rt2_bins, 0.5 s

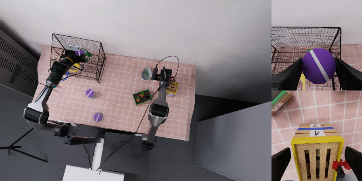R 410 -361 104, 5 -13 -99, 99 -14 7, 99. L 461 213 300, 75 -5 -66, -5 -100 1, 59. Camera -6 -209 1212, 29 4 -96, 14 -99 1

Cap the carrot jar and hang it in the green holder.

0 127 125 116 129 133 126 0 136 128 126 126 117 127 211
